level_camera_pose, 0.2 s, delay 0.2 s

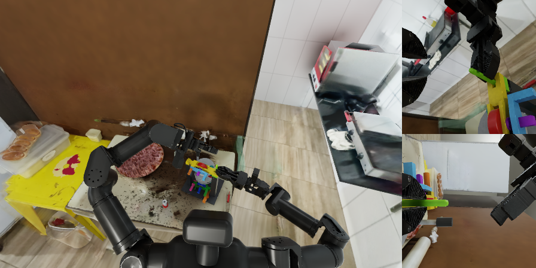R 108 895 565, -90 -8 42, 42 1 91, 10. L 78 761 598, 73 64 23, -57 40 72, 25. Camera 1207, 1 73 68, 100 -2 0
R527724391410492542542501591010 L520690399573564523443540572025

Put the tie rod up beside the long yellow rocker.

R527724391420492559560501580000 L520690399573564523443540572026
